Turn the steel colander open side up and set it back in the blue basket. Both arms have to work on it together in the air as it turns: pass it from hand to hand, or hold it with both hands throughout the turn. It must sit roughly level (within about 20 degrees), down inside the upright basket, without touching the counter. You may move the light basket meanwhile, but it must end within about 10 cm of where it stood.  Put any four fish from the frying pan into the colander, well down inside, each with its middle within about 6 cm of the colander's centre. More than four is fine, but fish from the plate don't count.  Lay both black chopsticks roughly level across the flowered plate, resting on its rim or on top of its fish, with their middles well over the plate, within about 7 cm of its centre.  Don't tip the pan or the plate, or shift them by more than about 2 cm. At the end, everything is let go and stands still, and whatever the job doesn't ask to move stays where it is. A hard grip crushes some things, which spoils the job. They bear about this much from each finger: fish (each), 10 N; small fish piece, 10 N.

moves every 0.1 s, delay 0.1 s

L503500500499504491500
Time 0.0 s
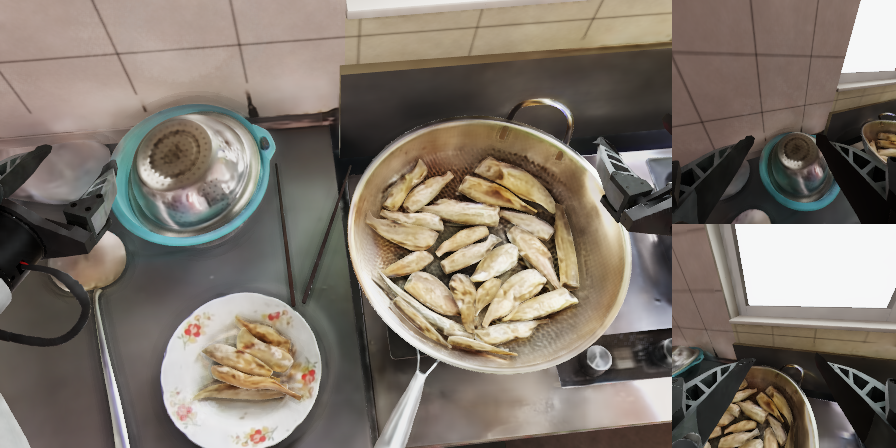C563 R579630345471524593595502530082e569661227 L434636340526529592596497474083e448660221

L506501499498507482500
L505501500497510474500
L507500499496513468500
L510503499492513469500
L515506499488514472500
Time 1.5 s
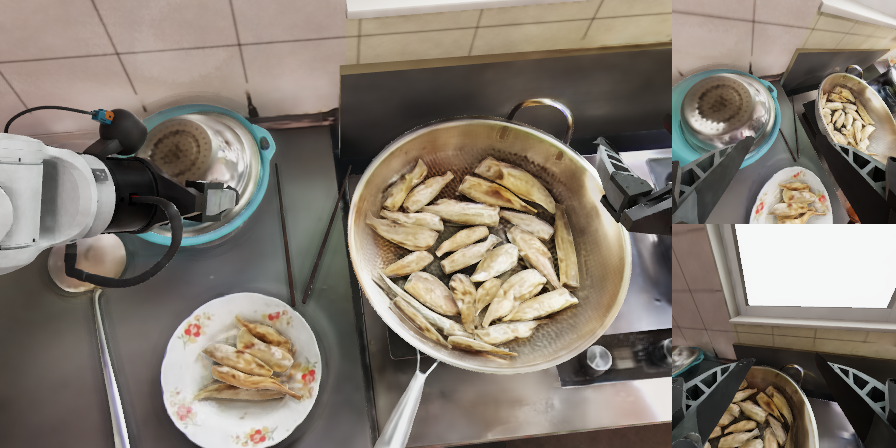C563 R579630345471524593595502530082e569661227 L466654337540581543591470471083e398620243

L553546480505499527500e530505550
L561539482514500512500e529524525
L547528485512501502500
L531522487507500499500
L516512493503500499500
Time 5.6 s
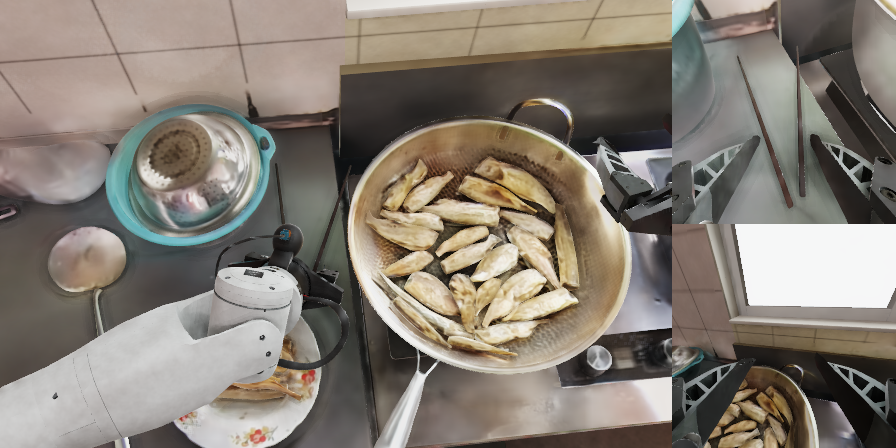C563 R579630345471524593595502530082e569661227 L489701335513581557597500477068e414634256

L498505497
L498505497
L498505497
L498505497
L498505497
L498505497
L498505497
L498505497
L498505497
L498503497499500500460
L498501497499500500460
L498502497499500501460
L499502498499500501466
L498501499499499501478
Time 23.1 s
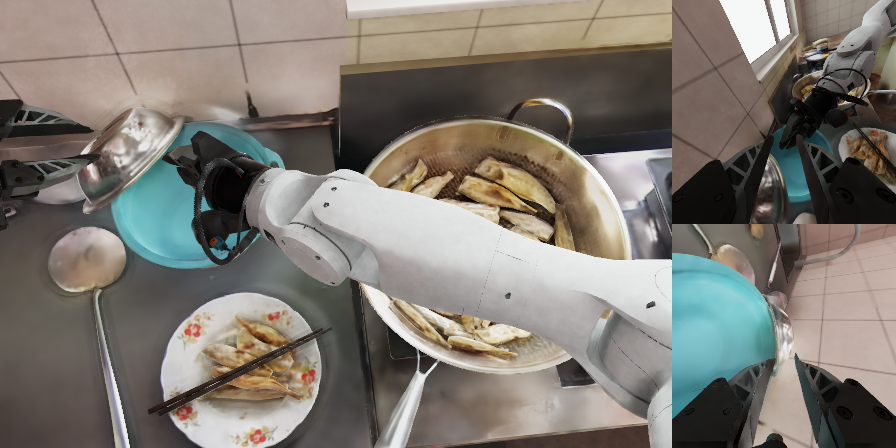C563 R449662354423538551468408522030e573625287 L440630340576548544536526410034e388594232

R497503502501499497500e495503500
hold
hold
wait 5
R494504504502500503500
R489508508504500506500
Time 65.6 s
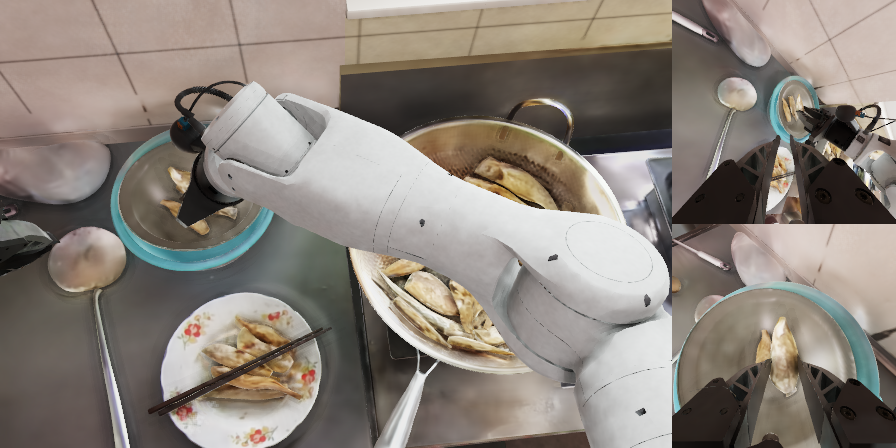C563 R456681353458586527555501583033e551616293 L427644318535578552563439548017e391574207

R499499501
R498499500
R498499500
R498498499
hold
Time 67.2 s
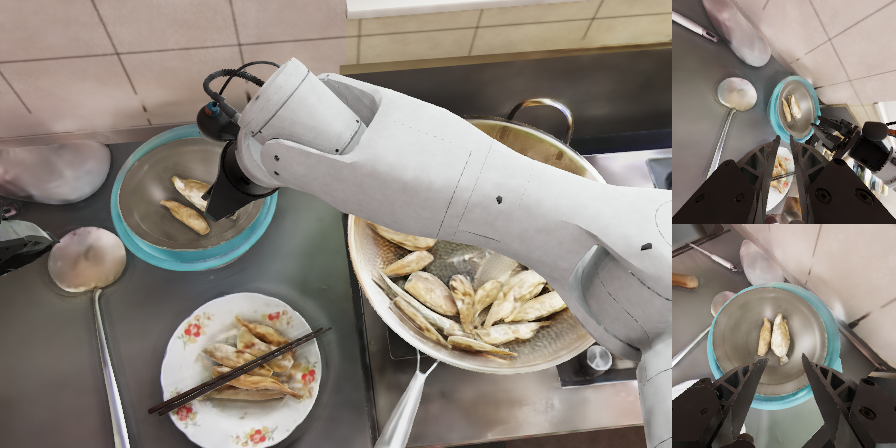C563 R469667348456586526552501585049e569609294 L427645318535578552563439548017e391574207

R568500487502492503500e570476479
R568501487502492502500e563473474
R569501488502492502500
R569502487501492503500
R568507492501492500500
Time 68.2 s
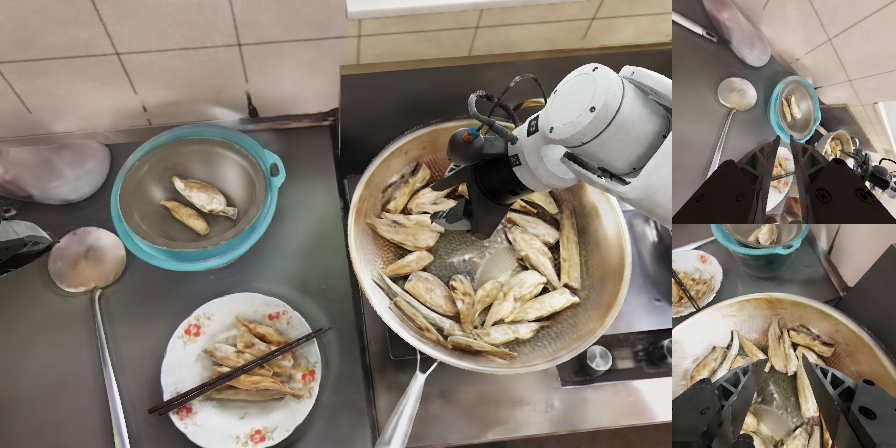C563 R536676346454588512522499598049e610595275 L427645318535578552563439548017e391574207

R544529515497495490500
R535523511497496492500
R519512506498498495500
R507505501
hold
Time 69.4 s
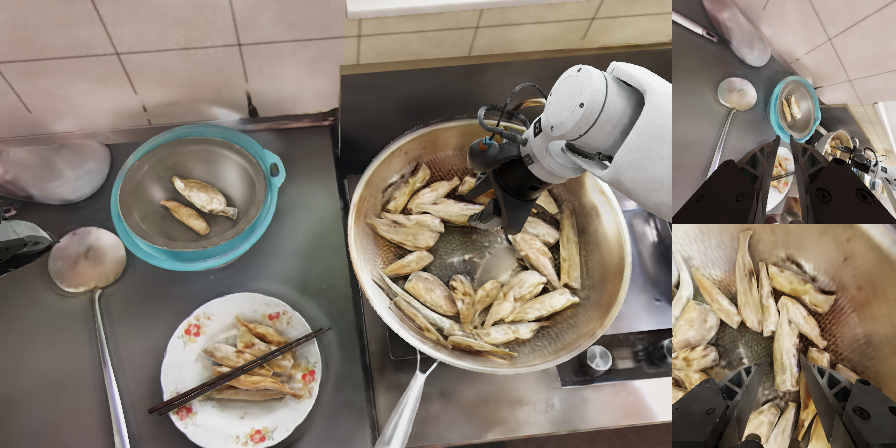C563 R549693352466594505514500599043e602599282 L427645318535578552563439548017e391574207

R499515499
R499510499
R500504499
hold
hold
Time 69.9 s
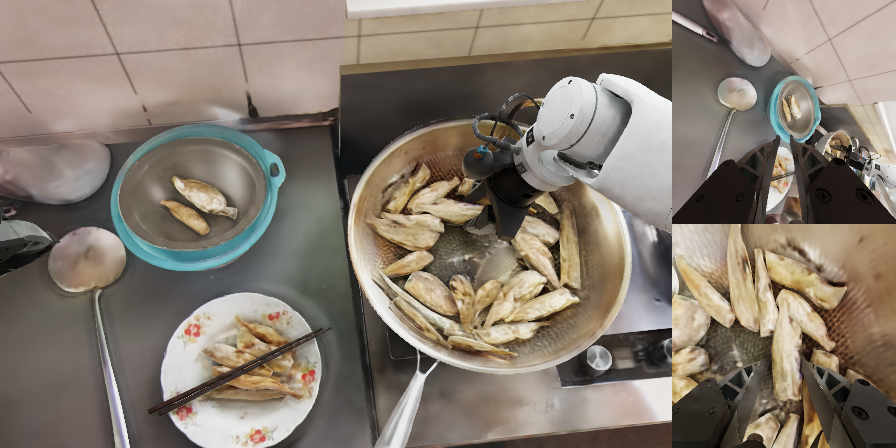C563 R549697352466594505514500599043e600602283 L427645318535578552563439548017e391574207

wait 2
R500501500500501500495
R500501499500500500495
R501501499500500500495
R500501499500500500495
R500501499500500500495
R500500499500500500495
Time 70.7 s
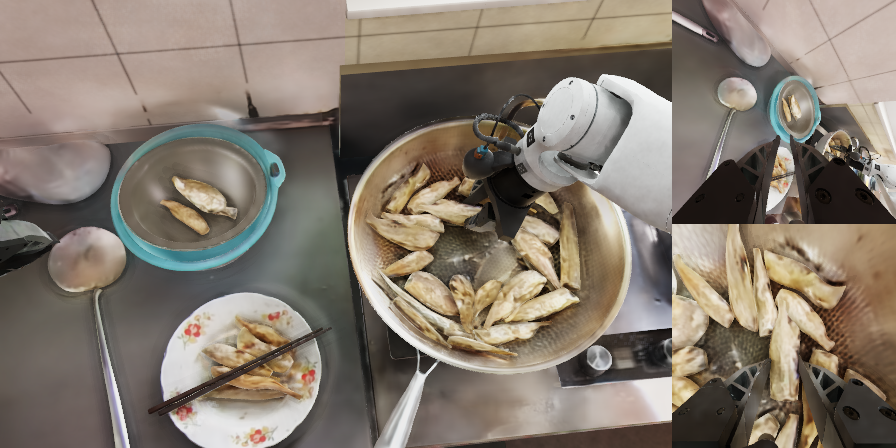C563 R549697352466594505514500599035e600602283 L427645318535578552563439548017e391574207

R500500499500500500495
R500500500500500500495
R500500500500500500507
hold
hold
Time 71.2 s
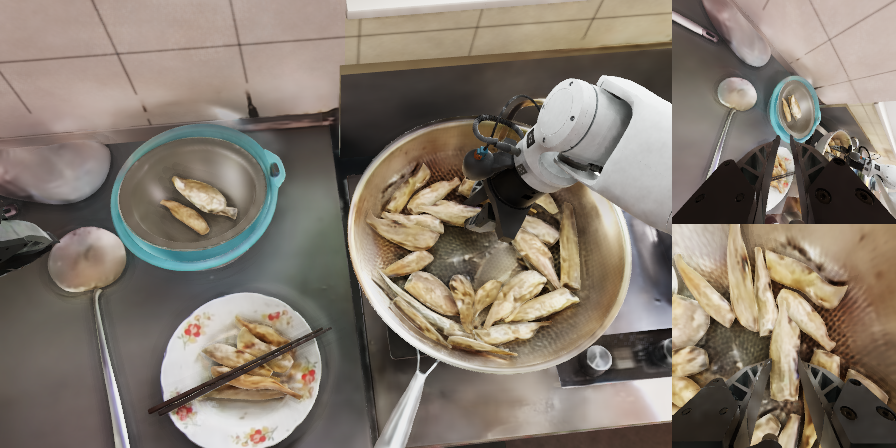C563 R549697352466594505514500599033e601601283 L427645318535578552563439548017e391574207

hold
R500484500
R499467500
R489455500502502503500
R479453497503503506500
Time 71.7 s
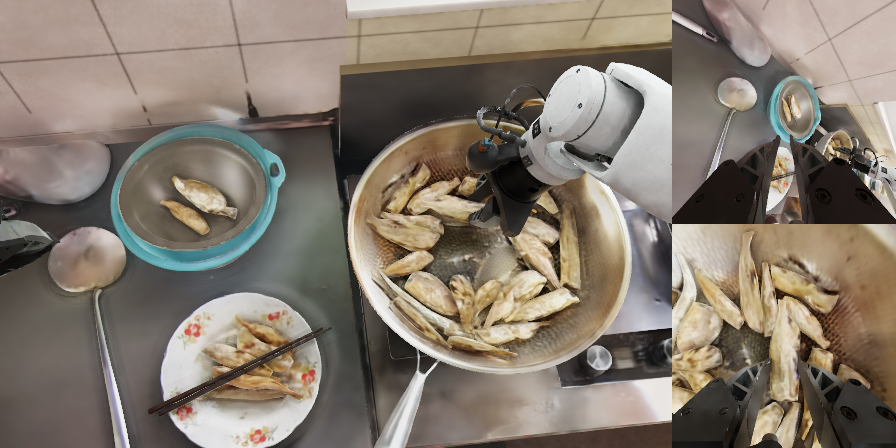C563 R548690351466594505515501599033e603599281 L427645318535578552563439548017e391574207

R460457489504506510500
R444461485505509514500
R435466480504508515500e511518486
R435470480503508514500e505525490
R430479486503508511500
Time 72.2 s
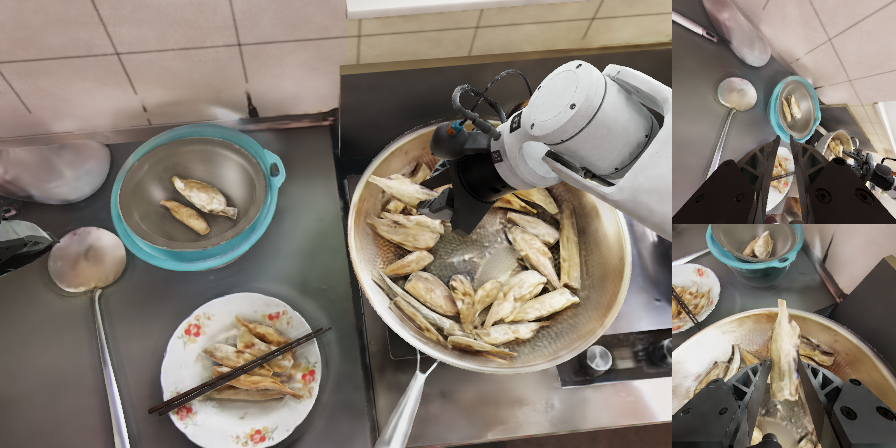C563 R525670344450585517530499595033e608600276 L427645318535578552563439548017e391574207

R429488493502508506500
R424493495500506503500
R425495499500506502500
R426496502500506502500
R427498502500506501500e440520523
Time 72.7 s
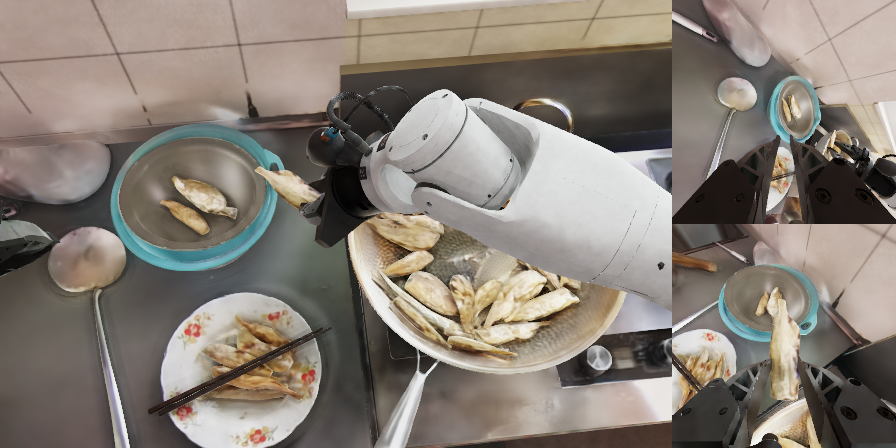C563 R488666342447580527544499590033e592613284 L427645318535578552563439548017e391574207

R427499503499507501500e435513520
R428500503499507500500
R443514504498505497500
R457528504496503495500
R479536507495503493500e461487506
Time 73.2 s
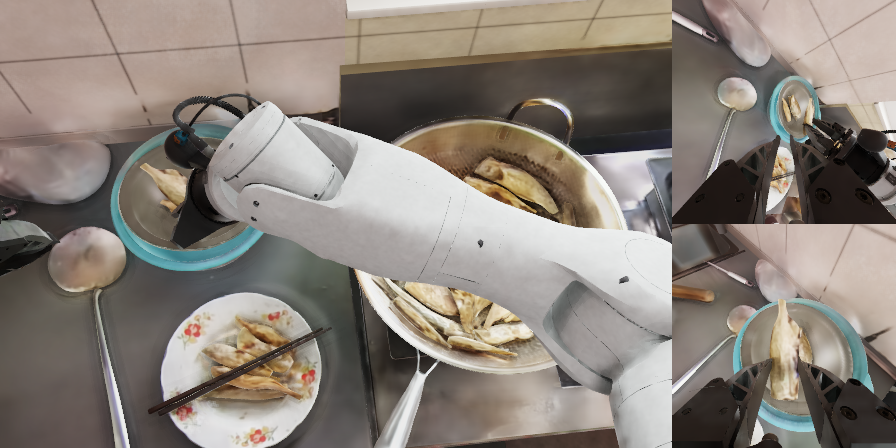C563 R455669342452582531554500584033e561620291 L427645318535578552563439548017e391574207

R489534506495501493500e470483506
R499517509499500495500
R500503504
R500498502
R499498502
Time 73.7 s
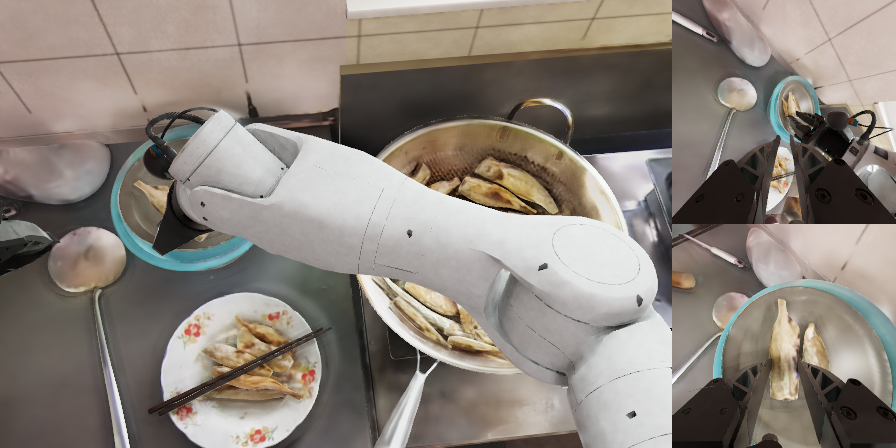C563 R450680344459587527555500584033e549616292 L427645318535578552563439548017e391574207

R499498502
R499498501
hold
hold
R500499500500500500514
R500499500500500500512
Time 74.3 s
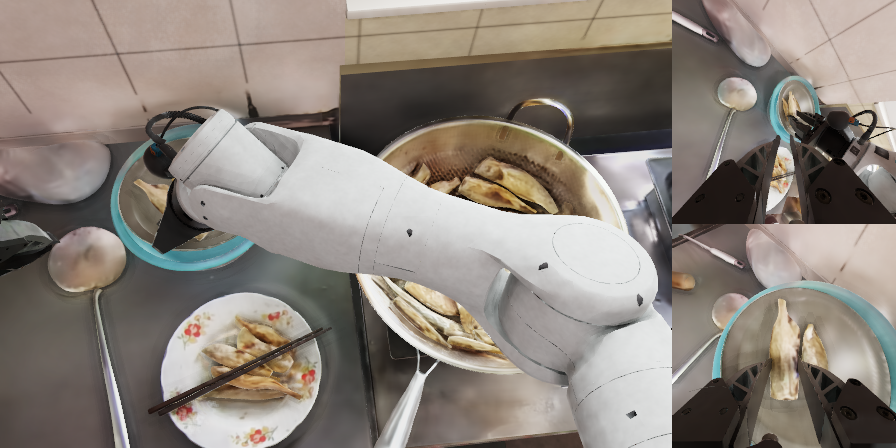C563 R450680344458587527555500584036e550616292 L427645318535578552563439548017e391574207

R507485495500500500506
R514472491e522485507
R525462487e536481507
R537459486
R548464482
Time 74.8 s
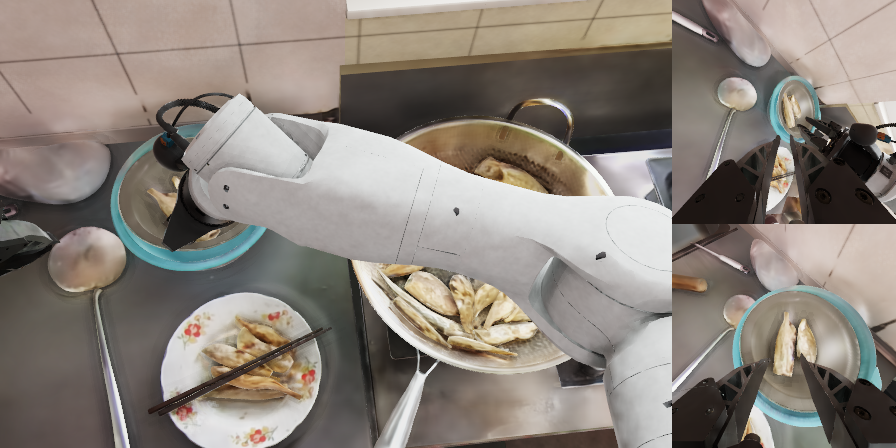C563 R458668340459587527555500583044e561611294 L427645318535578552563439548017e391574207

R556470481
R561474481
R560474480
R560475480
R559475480
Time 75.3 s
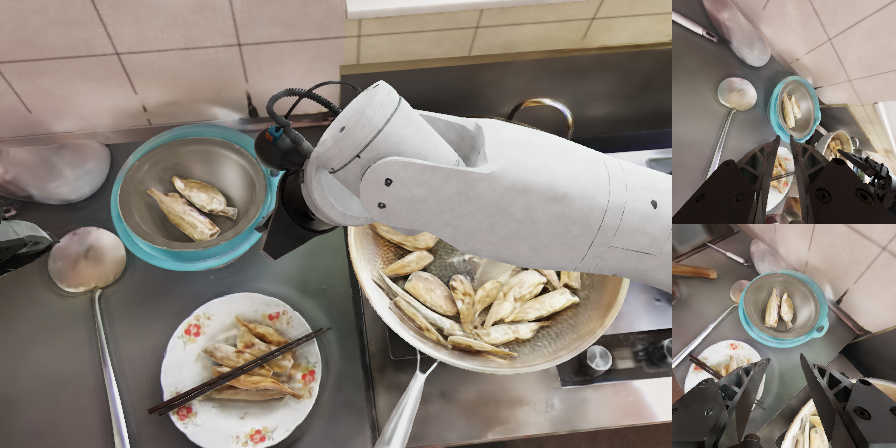C563 R488653331458587527555500583044e590601289 L427645318535578552563439548017e391574207

R548480484
R537485488
R519493493
R507498499
hold
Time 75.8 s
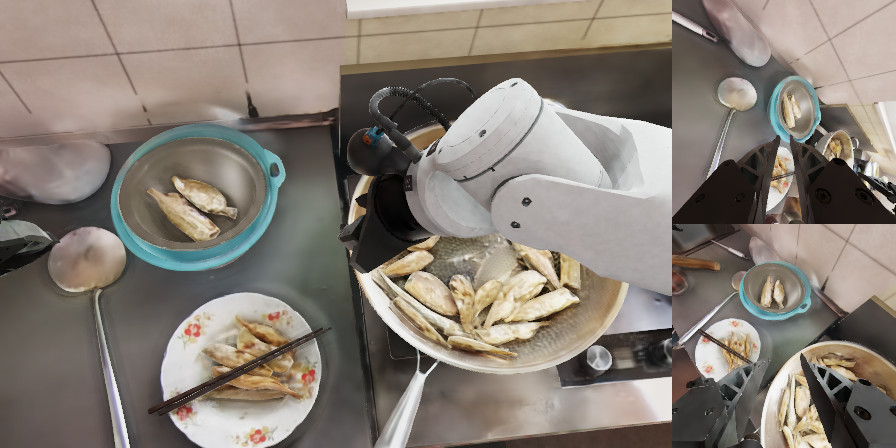C563 R506646325458587528555500584044e607591278 L427645318535578552563439548017e391574207

hold
hold
hold
hold
hold
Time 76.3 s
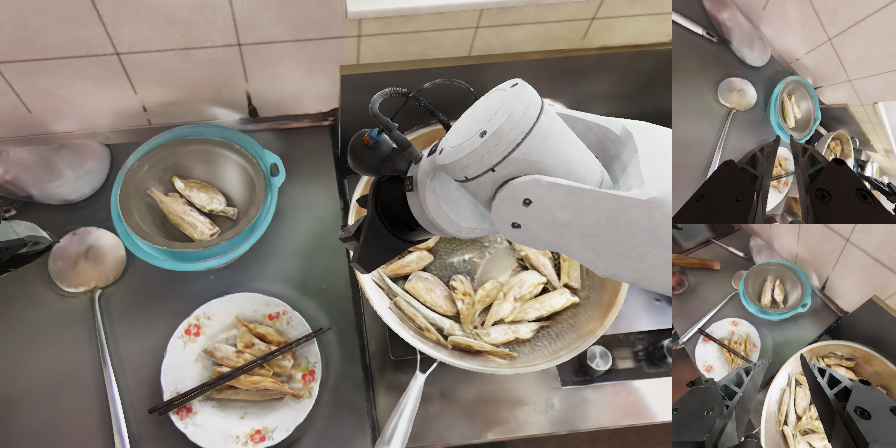C563 R506646325458587528555500584044e608591278 L427645318535578552563439548017e391574207

hold
hold
hold
hold
hold
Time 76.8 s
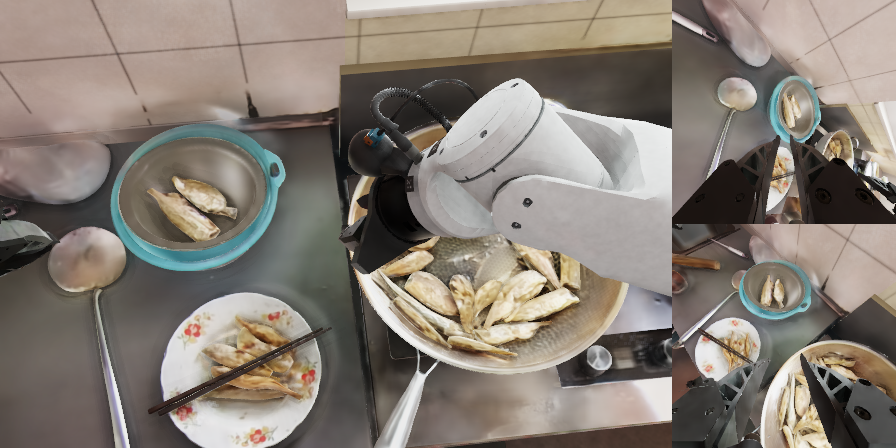C563 R506646325458587527555500584044e608591278 L427645318535578552563439548017e391574207

hold
hold
hold
hold
hold
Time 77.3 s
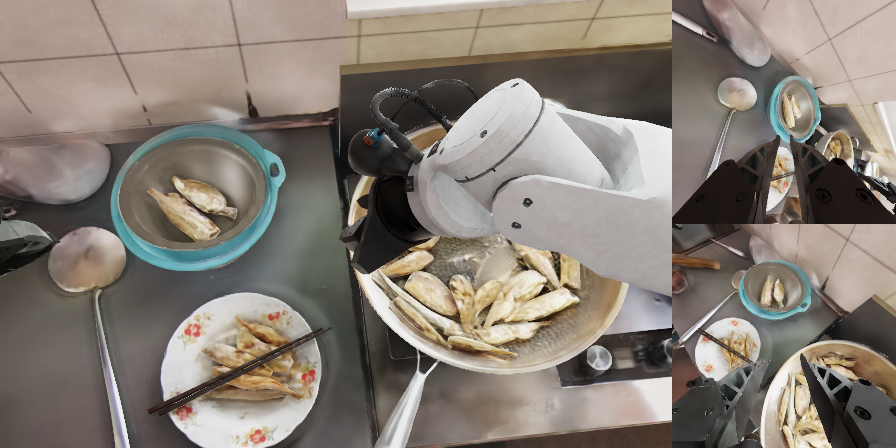C563 R506646325458587527555500584044e608591278 L427645318535578552563439548017e391574207

done
